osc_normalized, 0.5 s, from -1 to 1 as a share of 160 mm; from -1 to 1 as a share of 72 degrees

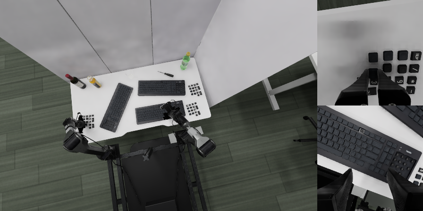R 206 -214 140, 26 12 -96, 40 -91 0, 58. L 250 498 29, 0 0 -100, 100 -6 0, 15. Camera 49 -102 1230, 20 -4 -98, -19 -98 0

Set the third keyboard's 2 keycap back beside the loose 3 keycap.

[0.000, 0.000, 0.000, 0.000, 0.000, 0.000, -0.20, 0.002, 0.000, -0.025, -0.003, 0.004, -0.004, 0.81]
